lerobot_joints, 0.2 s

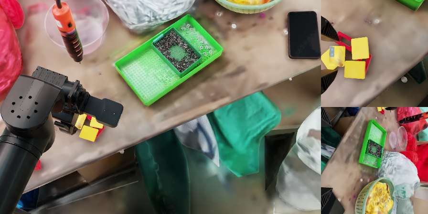R joints 36 -25 -77 -152 -27 71 71, 263 -438 234, 75 32 -58, 38 -93 -1, 94. L joints -81 21 -92 -70 -15 -1 -76, 546 54 42, 9 -1 -100, -61 79 -6, 49. Camera 172 54 986, 28 -19 -94, -55 -84 0
{"right_j1.pos": 35.6, "right_j2.pos": -24.8, "right_j3.pos": -77.4, "right_j4.pos": -151.8, "right_j5.pos": -26.9, "right_j6.pos": 70.6, "right_j7.pos": 70.5, "right_grip.pos": 100, "left_j1.pos": -81.3, "left_j2.pos": 20.8, "left_j3.pos": -91.7, "left_j4.pos": -70.2, "left_j5.pos": -14.5, "left_j6.pos": -1.3, "left_j7.pos": -76.2, "left_grip.pos": 52}

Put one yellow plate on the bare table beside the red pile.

{"right_j1.pos": 35.6, "right_j2.pos": -24.8, "right_j3.pos": -77.4, "right_j4.pos": -151.8, "right_j5.pos": -26.9, "right_j6.pos": 70.6, "right_j7.pos": 70.5, "right_grip.pos": 100, "left_j1.pos": -80.1, "left_j2.pos": 20.1, "left_j3.pos": -91.9, "left_j4.pos": -67.8, "left_j5.pos": -14.5, "left_j6.pos": -2.3, "left_j7.pos": -74.9, "left_grip.pos": 53}
